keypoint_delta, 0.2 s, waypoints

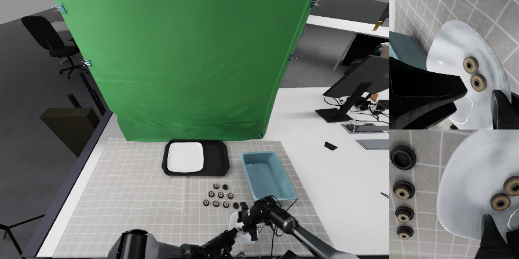R 197 818 190, -22 97 -4, 12 -2 -99, 29. L 157 840 155, 63 66 40, -55 75 -37, 3. Camera 923, -1 72 69, 100 2 0

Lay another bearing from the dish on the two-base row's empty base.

R499503497499500497495500506 L500500500502497502497504498
